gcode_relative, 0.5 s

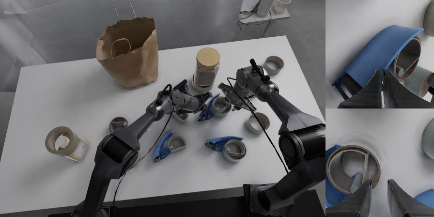R 345 -261 95, 1 -1 -100, -79 -61 0, 18. L 369 -153 71, 11 -65 -75, 10 -74 66, 0. Camera 15 14 871, 42 1 -91, -11 -99 -6

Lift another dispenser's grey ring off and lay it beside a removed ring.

T1 G91 G1 X1.4 Y-0.6 Z-32.5 A0.3 B0.5 C0.0 S18.9
T2 G91 G1 X-1.0 Y0.6 Z-4.9
